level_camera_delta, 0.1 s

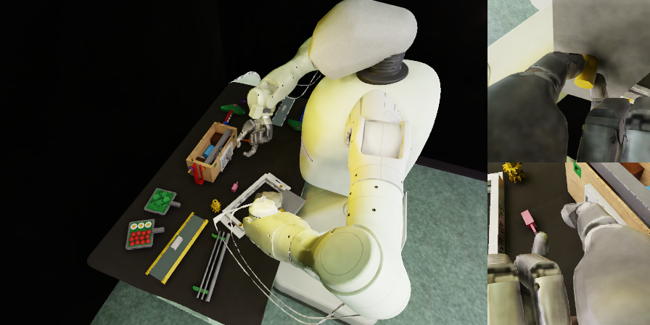R -6 736 697, -71 31 -64, -66 -62 43, 27, tips -31 -79 199, -28 -110 198, -15 -76 100, 4 -80 92, 22 -87 79. L 135 795 448, 36 93 7, -17 -1 99, 14, tips -30 93 191, -30 114 191, -12 79 98, 5 80 91, 24 86 80. Camera 863, 0 76 65, 100 0 0

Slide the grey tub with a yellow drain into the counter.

R520524427513473509503t500499500i500500500l500500500 L500500500500500500487t500500500m500500500r500500500
